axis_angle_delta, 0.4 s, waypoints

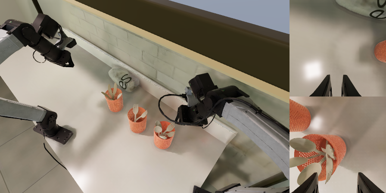R 201 -174 178, 13 38 -92, 46 -84 -28, 44. L 239 389 268, 49 -2 -87, -5 -100 0, 15. Camera -171 -170 713, 61 26 -75, 39 -92 0

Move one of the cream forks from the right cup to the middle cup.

right position: 0.9 1.9 -1.7; rotation: 0.92 -0.39 0.08 11.1; gripper: 4.4
left position: 0.0 0.0 0.0; rotation: -0.65 0.15 0.74 0.1; gripper: 1.5
